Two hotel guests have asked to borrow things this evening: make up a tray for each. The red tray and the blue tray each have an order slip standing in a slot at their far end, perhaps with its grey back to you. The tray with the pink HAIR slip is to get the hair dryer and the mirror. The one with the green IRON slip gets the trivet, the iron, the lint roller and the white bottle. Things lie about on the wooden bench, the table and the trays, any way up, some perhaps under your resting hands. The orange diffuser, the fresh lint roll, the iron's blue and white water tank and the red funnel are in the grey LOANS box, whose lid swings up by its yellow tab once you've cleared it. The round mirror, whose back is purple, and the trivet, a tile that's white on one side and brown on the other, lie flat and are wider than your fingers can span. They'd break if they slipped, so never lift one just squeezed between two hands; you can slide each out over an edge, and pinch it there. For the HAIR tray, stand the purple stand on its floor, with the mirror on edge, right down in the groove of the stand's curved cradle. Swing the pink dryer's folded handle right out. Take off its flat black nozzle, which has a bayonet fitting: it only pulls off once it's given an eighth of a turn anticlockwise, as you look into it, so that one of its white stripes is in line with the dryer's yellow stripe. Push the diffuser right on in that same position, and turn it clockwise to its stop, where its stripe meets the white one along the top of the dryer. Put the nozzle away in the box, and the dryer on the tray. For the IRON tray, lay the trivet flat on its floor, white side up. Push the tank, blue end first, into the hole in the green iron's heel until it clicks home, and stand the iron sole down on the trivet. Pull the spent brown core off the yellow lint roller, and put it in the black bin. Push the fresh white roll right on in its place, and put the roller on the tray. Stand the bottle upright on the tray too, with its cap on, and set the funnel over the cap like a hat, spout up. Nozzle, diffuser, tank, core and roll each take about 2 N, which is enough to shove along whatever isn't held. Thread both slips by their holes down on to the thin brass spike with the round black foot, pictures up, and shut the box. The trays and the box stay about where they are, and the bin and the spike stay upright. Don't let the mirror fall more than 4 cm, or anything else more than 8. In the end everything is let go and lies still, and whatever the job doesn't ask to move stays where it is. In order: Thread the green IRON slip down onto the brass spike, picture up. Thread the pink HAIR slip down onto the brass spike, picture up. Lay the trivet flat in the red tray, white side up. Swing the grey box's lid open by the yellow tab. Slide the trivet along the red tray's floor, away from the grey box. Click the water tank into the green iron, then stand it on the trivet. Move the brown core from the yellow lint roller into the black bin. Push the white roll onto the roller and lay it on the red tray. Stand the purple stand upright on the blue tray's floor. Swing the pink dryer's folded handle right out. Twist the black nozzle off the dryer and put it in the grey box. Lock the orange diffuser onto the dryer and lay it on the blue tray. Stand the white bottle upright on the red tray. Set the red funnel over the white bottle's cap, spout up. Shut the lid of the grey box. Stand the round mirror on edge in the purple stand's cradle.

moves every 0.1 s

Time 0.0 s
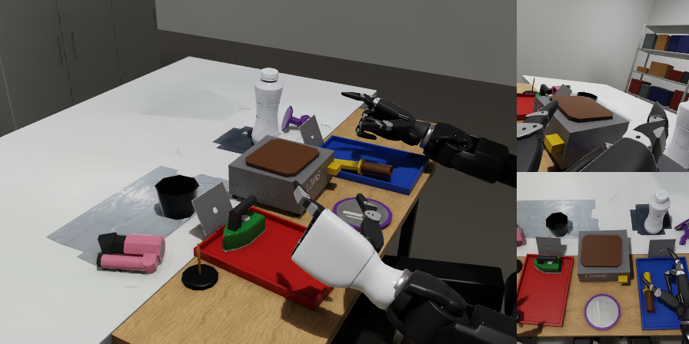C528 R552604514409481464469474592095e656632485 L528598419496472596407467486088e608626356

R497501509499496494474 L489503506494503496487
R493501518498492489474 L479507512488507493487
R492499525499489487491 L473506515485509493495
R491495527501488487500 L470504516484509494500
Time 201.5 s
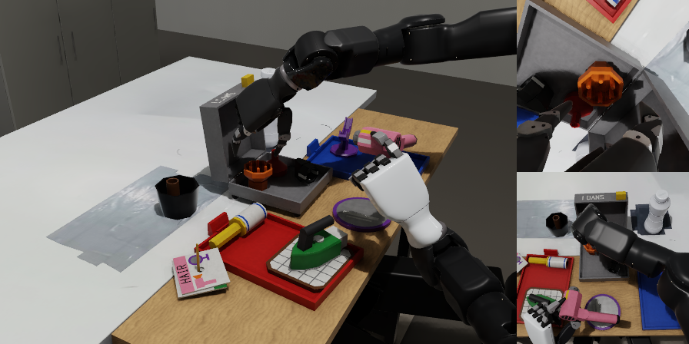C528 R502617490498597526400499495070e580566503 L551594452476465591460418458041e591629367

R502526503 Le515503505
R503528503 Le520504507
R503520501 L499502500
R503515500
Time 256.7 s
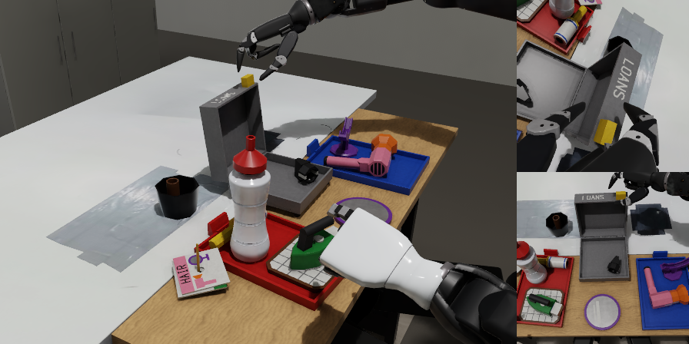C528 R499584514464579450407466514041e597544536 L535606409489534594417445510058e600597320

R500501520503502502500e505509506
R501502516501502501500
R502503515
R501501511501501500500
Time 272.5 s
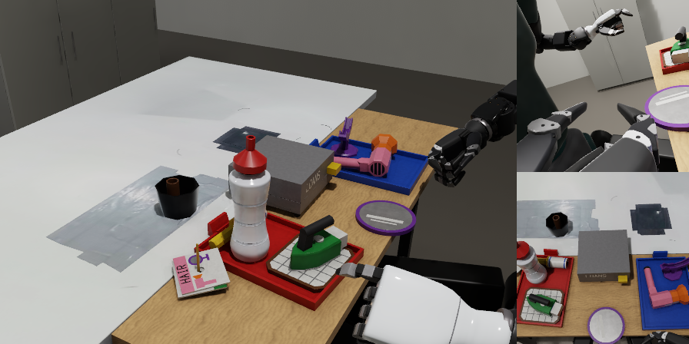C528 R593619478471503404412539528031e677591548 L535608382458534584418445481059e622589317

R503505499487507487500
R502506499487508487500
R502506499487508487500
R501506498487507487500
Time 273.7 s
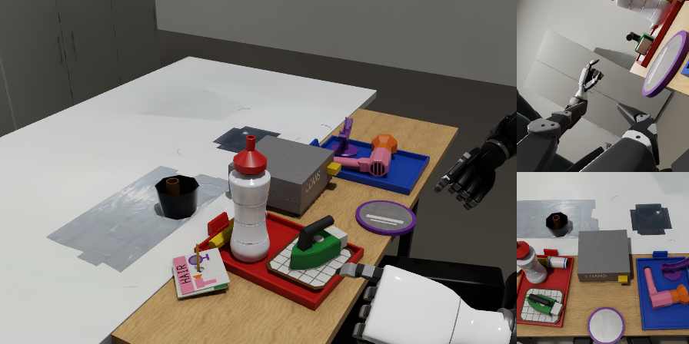C528 R591627477436481426458590513031e681598542 L535608382458534584418445481059e622589317

R493514493489507485500
R491515491490506485500
R488516489492506484500
R485516487495504485500
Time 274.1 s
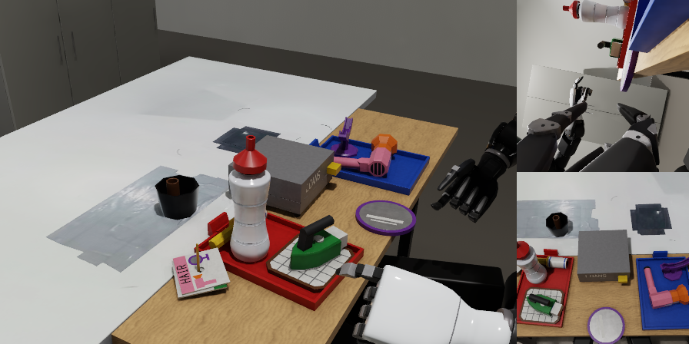C528 R589635475424489436483598504031e678603538 L535608382458534584418445481059e622589317

R485513486497502488500
R485510488498501490500
R490504492499501495500
R490501493500500499500
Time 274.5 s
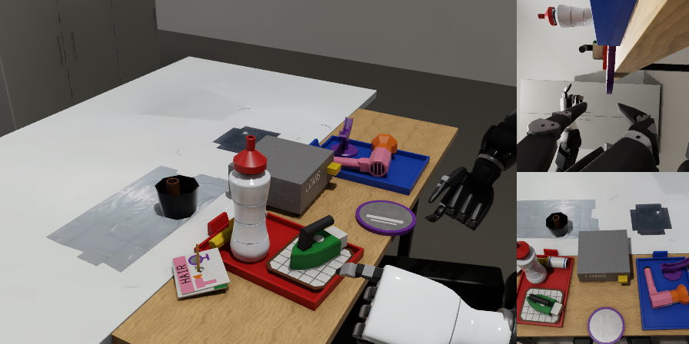C528 R585638471422497437495600501031e672607536 L535608382458534584418445481059e622589317

R490503494500500498500
R489503494
R489502495500500499500
R490502496
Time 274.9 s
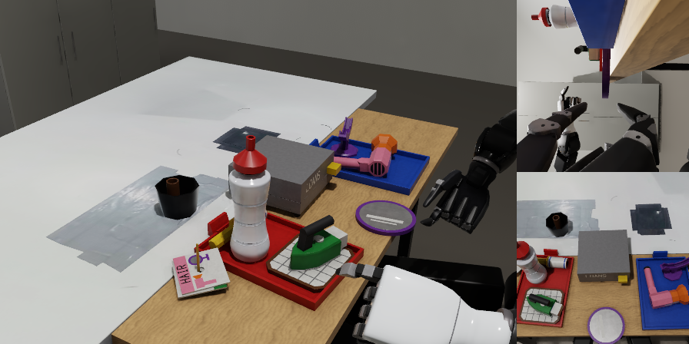C528 R582640470422498437497600500031e668609535 L535608382458534584418445481059e622589317

R491502497500501499500
R491503497
R493502497
R495501499
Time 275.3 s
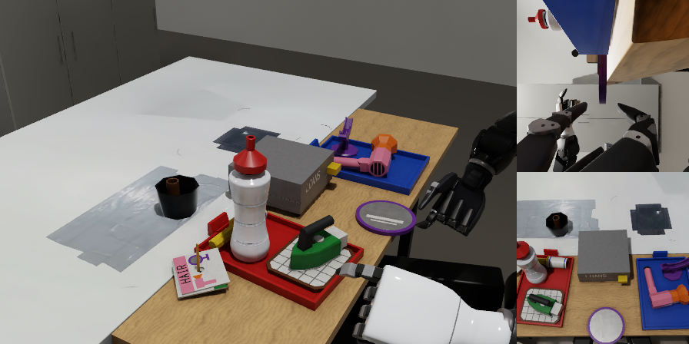C528 R580640468422499438498600500031e666610534 L535608382458534584418445481059e622589317

R497501500
R498501500
R498500500
R498500500
R498500501
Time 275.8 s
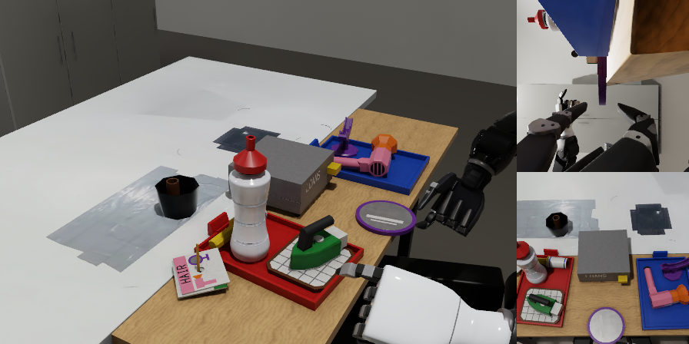C528 R580640468422499438498600500031e666610534 L535608382458534584418445481059e622589317

hold
hold
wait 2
R493501493500500499500
R486501486
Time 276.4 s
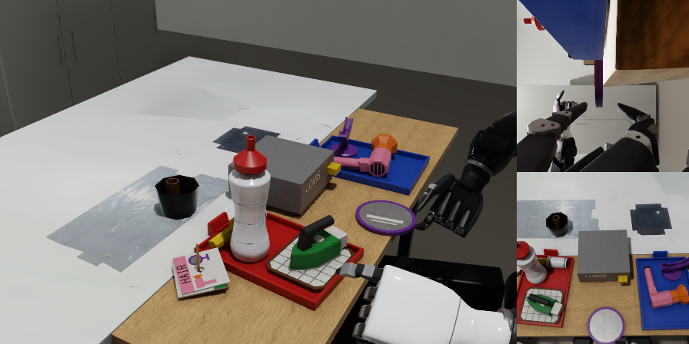C528 R578641468421501438500600501031e664611533 L535608382458534584418445481059e622589317

R482498482
R482497483
R487497488
R491497491
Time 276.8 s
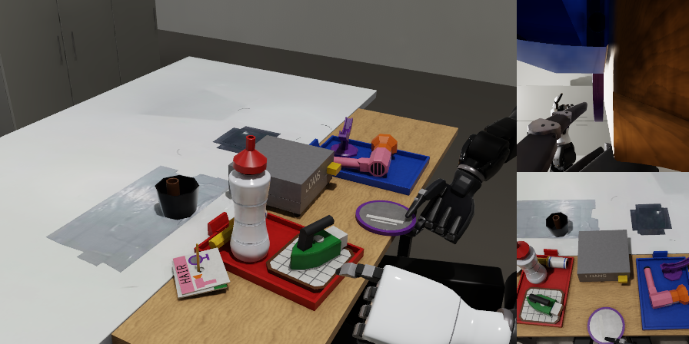C528 R573641463421500438499600501031e658614530 L535608382458534584418445481059e622589317

R496499495500500500492
R498499498500500500492
R499499499500500500485
R500499500500500500487
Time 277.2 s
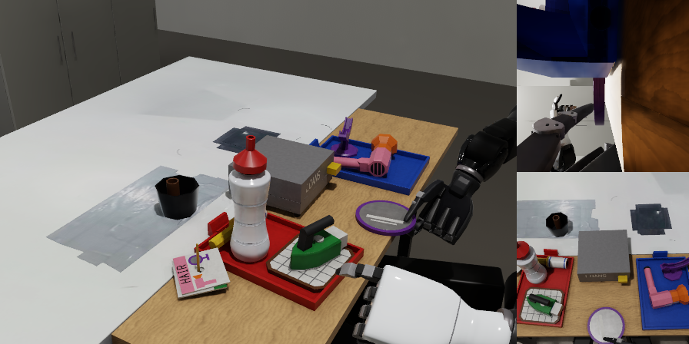C528 R572641462421500438499600501011e657615529 L535608382458534584418445481059e622589317

R500499500500500500491
R500500500500500500495
hold
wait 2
R500497500
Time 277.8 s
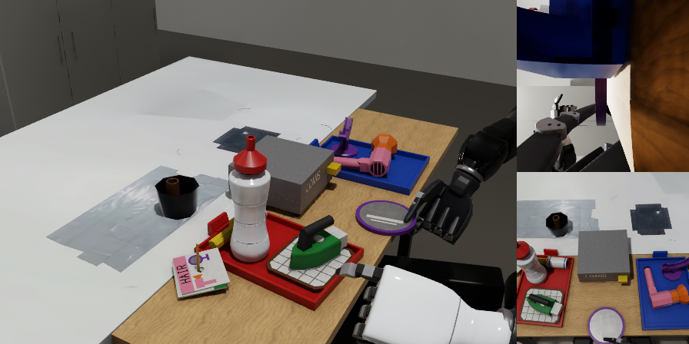C528 R572641462421500438499600501006e656615529 L535608382458534584418445481059e622589317

R500494500
R498489503
R496485505
R494480506
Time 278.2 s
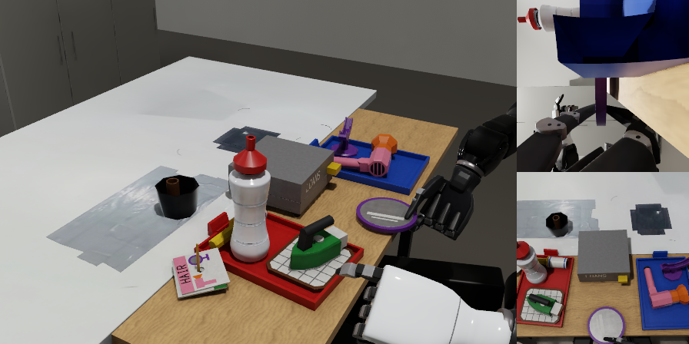C528 R572638462421502438501600501006e655614530 L535608382458534584418445481059e622589317

R493479507
R495485505
R496492503
R498497501
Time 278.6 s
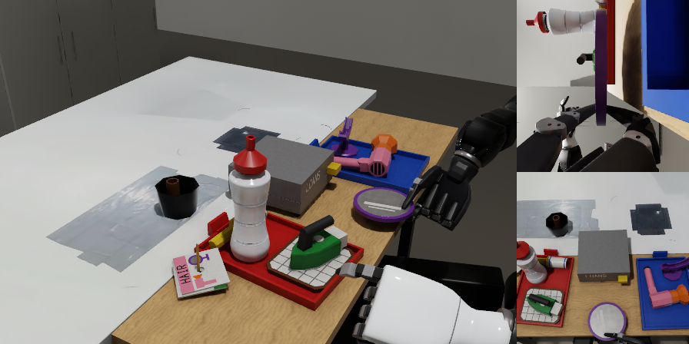C528 R570634464421501438500600501006e654613532 L535608382458534584418445481059e622589317

R499497501
R499497501
R499497500
R499498501
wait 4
R502487512506499506498
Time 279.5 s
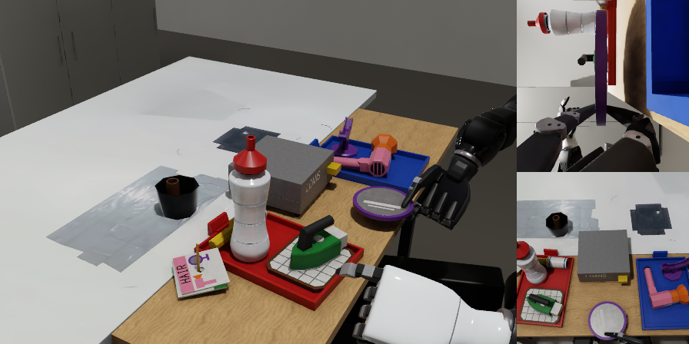C528 R570633465421500438499600502006e654612533 L535608382458534584418445481059e622589317

R503475526512498511498
R503470534515497514498
R503472535516496513498
R503474533516495513498
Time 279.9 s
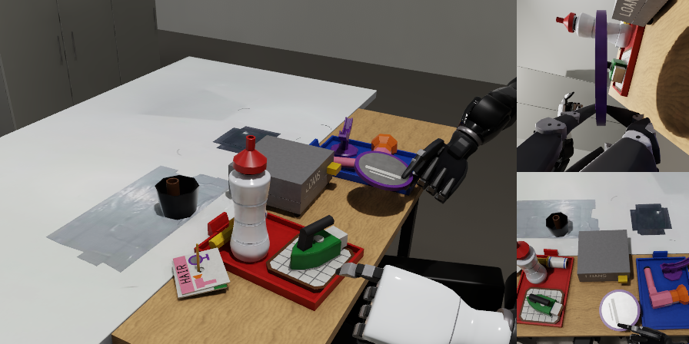C528 R571622476424498435481596520006e657603541 L535608382458534584418445481059e622589317

R502474531517494513498
R501478529517493512498
R499479528517492512498
R497482526517492511498
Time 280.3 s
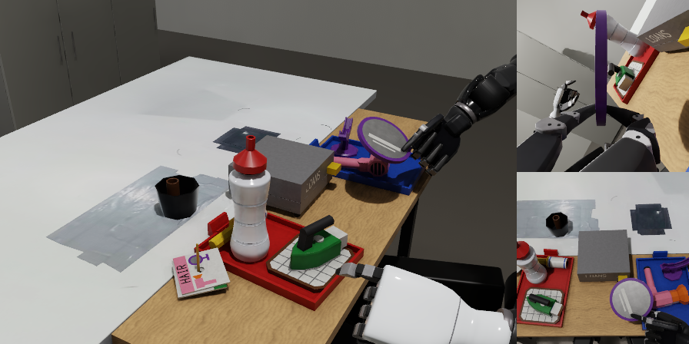C528 R571613485432500427462585536006e660591550 L535608382458534584418445481059e622589317

R496484526517492511498e498459522
R495486524517492510498e495458520
R494486525518492510498
R492486523518491510498
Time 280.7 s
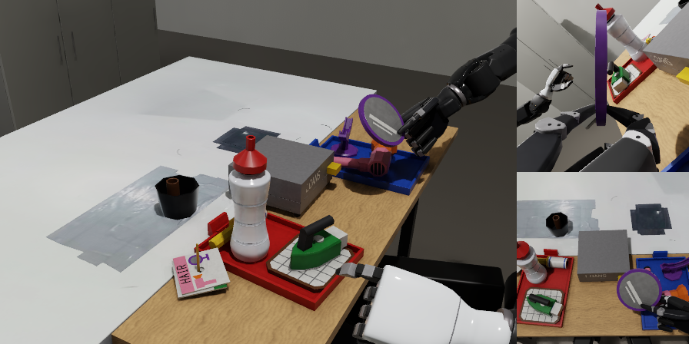C528 R569607493441508420445569547006e659578556 L535608382458534584418445481059e622589317

R493490521517490508498
R493492521517490508498e492464511
R493492522517490508498e491463510
R491489524517490508498
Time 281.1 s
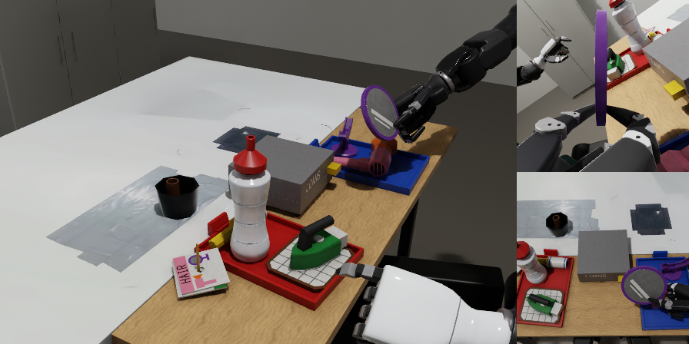C528 R568605499452521414431552551006e657568559 L535608382458534584418445481059e622589317

R489487525517490509498
R491493526516489508498
R493496527516489507498e494475503
R492496530516490506498e493475503
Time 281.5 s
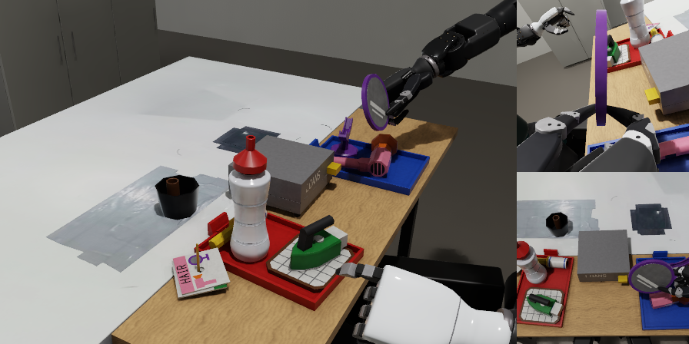C528 R566603508465535413418534547006e655560561 L535608382458534584418445481059e622589317

R491492530516489508498
R489491533516490509498
R492496534516490507498
R492499536516491505498
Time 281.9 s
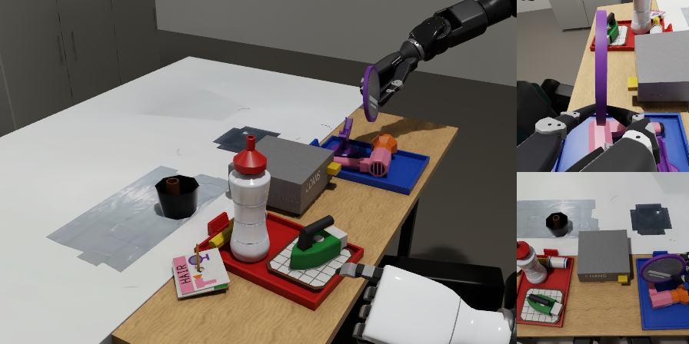C528 R563601520474551418409515538006e653554561 L535608382458534584418445481059e622589317

R491501537517491505498
R490504537518492504498
R489507536518493502498
R492504521510496501498
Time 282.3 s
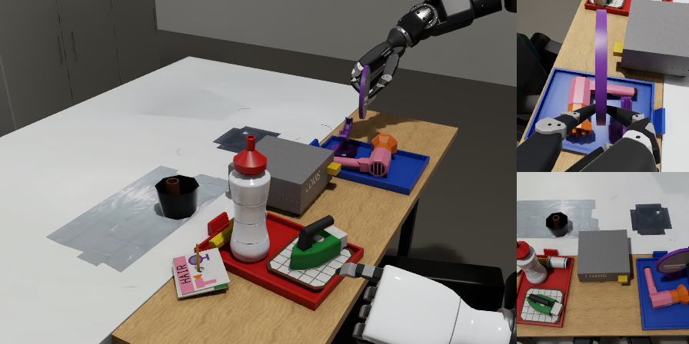C528 R561603534480568430405503530006e650552561 L535608382458534584418445481059e622589317

R491505518509498500498
R493510518512497499498
R492511520512498499498
R494505510507498499498
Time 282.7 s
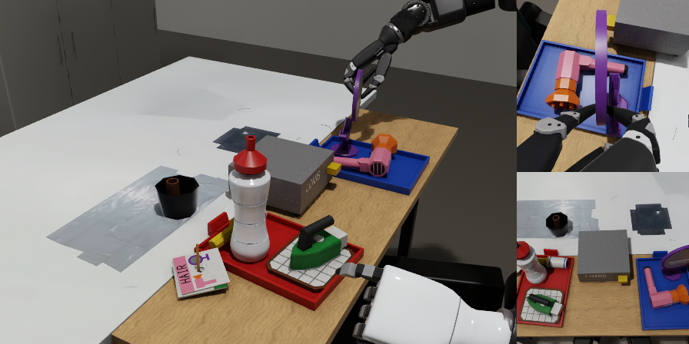C528 R559607541483578440404500527006e646551561 L535608382458534584418445481059e622589317

R495505507505499498498
R495506508506499498498
R495507510506500498498
R496506508505500499498e495505499
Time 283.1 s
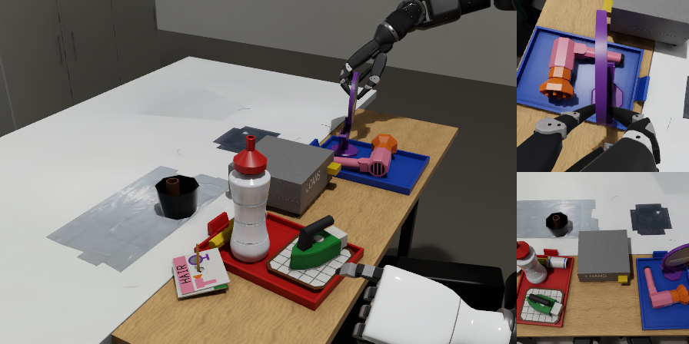C528 R557608544485583446403499525006e644551561 L535608382458534584418445481059e622589317

R497505507504500499498e496505499
R498506506503501498498
R499508507504501497498
R498507507504500498498
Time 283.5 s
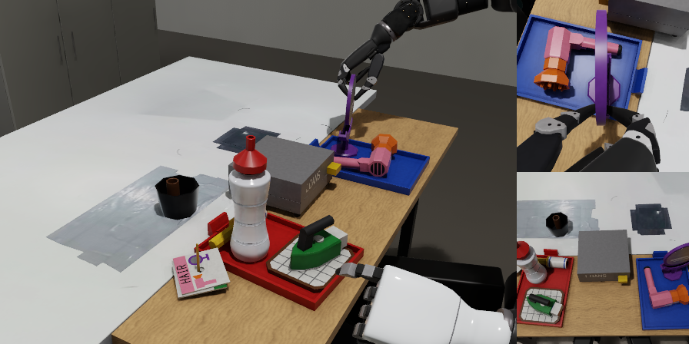C528 R556610546486586450403499525006e642551560 L535608382458534584418445481059e622589317

R498505505503500498498
R499503502
hold
R500502501
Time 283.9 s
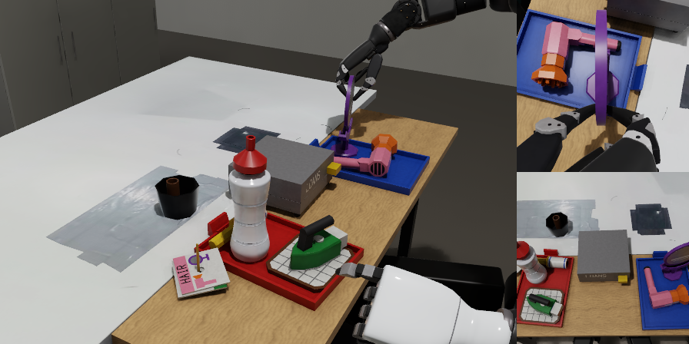C528 R556610547487586451403500525006e641551560 L535608382458534584418445481059e622589317

R500502502
R500502502
R500502501
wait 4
R501504502
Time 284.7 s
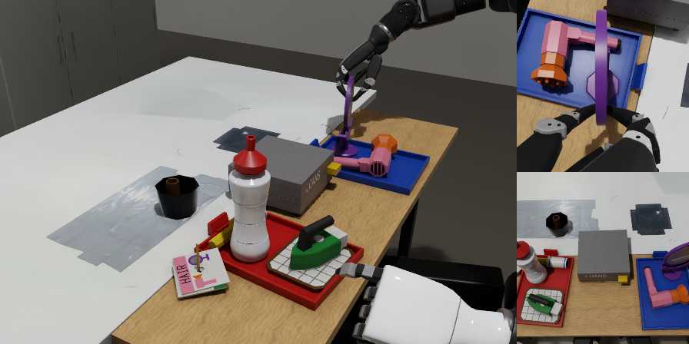C528 R556611547488587452403500525006e641552560 L535608382458534584418445481059e622589317

R502507504
R502510503
R501510500
R501511498
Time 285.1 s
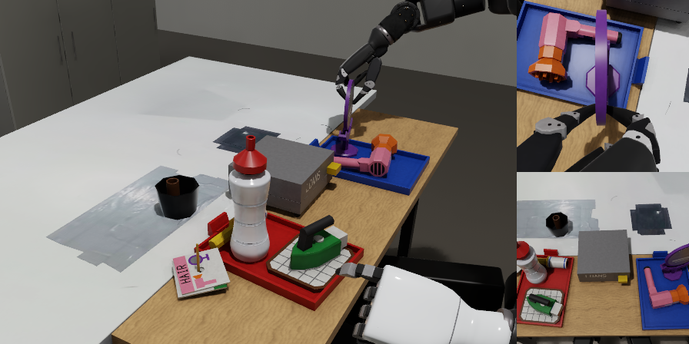C528 R556613549488587452403501526006e641553560 L535608382458534584418445481059e622589317

R499509496
R500507497
R500507496
R500508497
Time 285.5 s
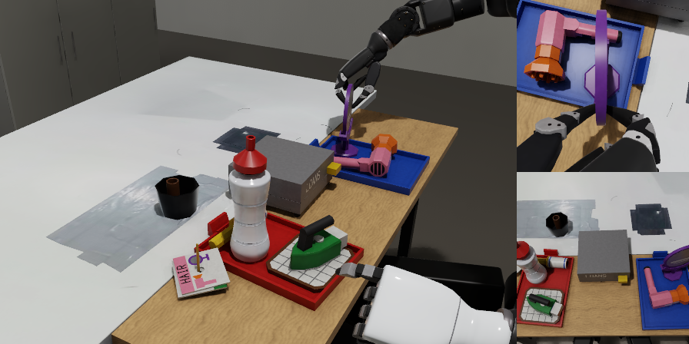C528 R556616548488587452403500526006e640554560 L535608382458534584418445481059e622589317

R500508496
R500505497e502508500
R501503499e503507500
R502503499
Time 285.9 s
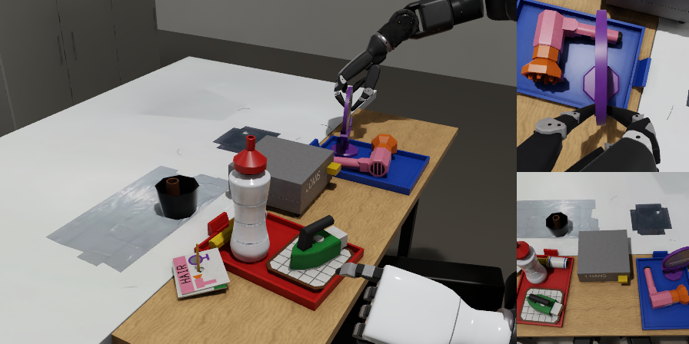C528 R556617547487587452403500525006e640556560 L535608382458534584418445481059e622589317

R502503499
R501502500
hold
hold
hold
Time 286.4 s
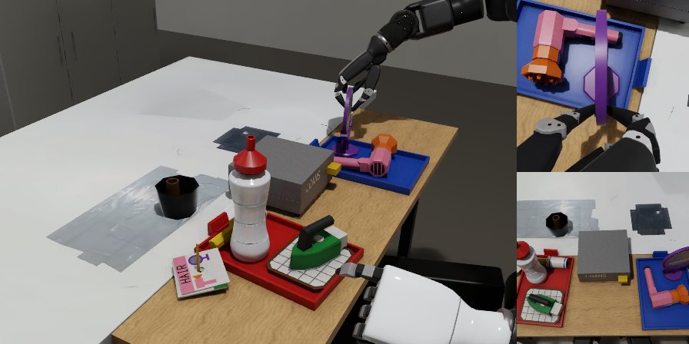C528 R556617547487587452403500525006e640556560 L535608382458534584418445481059e622589317

hold
R500500500500500501527
R500499500500500501527
R501499500500500500516
R500498500
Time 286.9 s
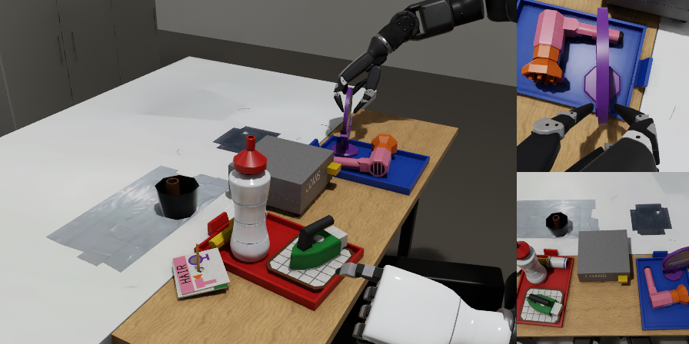C528 R556617547487587452403500525022e641556560 L535608382458534584418445481059e622589317

R499486503
R500474506
R501469511
R500467515
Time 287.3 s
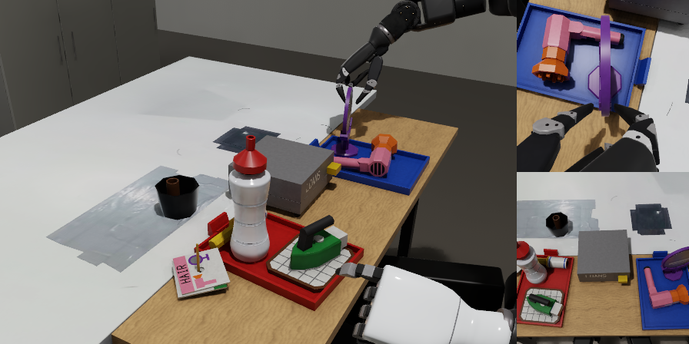C528 R557611549489587451403502525023e642553560 L535608382458534584418445481059e622589317

R504467521
R507465527e509490502
R518466523501501502505e520490503
R527470516500501502505
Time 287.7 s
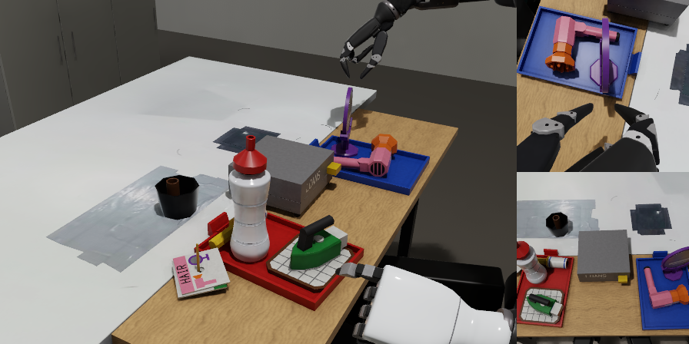C528 R561599557487586452403500525024e646549561 L535608382458534584418445481059e622589317

R535476510500500501516
R534480508501500500516
R529483505501501500509
R518490503
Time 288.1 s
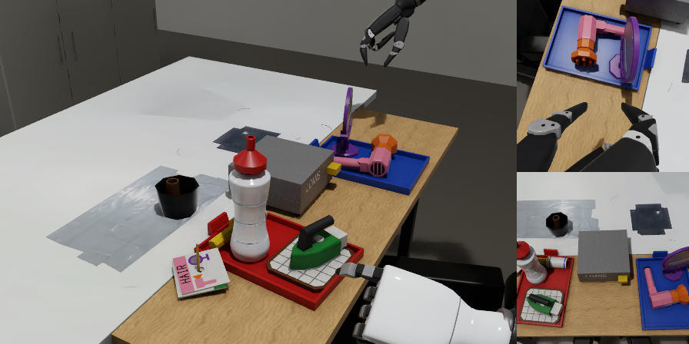C528 R572592559487587452403499525037e657544561 L535608382458534584418445481059e622589317

R515491502500500501515
R514492501500500500515
R514492501500500500508
R512493501e513502500
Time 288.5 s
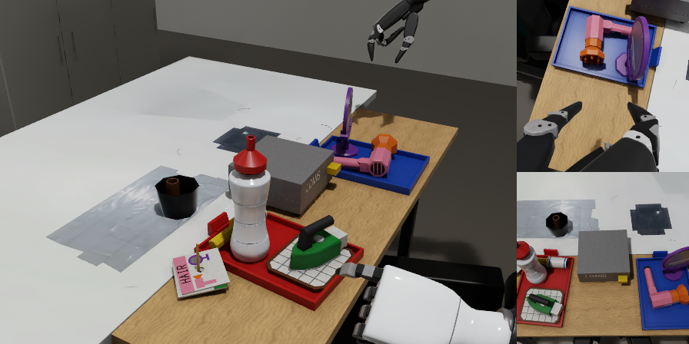C528 R576589559487587452403499525049e662542561 L535608382458534584418445481060e622589317

R510494500e511503500
R510498500
R511500501
R510497501
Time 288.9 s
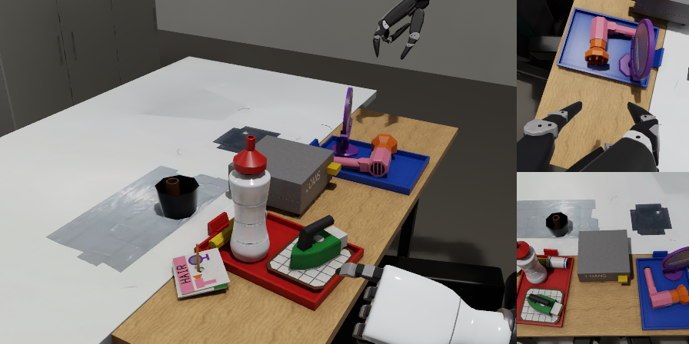C528 R579588559486587452403499525049e665542561 L535608382458534584418445481060e622589317

R509497500
R506497500
R503498500
hold
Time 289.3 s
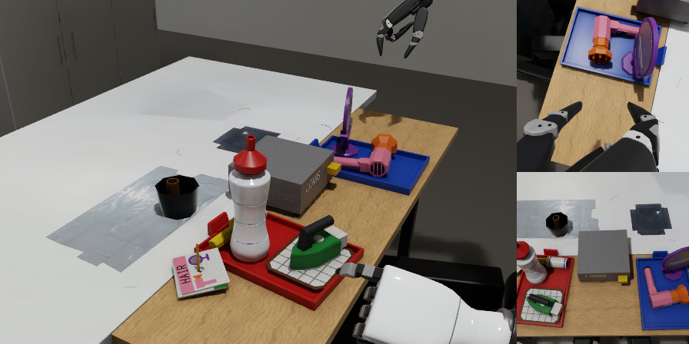C528 R581587559487587452403499526049e666542561 L535608382458534584418445481060e622589317

hold
hold
hold
hold
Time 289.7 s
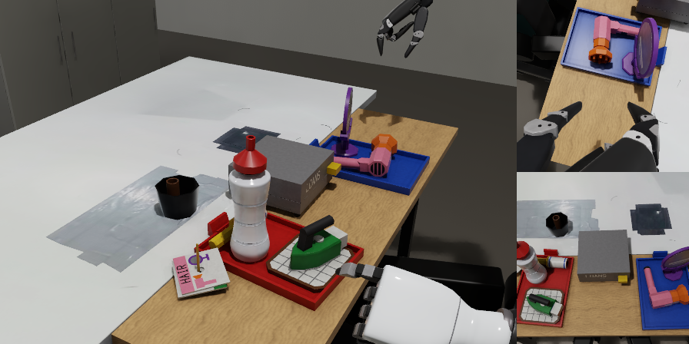C528 R581587559487587452403499526049e666542561 L535608382458534584418445481060e622589317

hold
hold
hold
hold
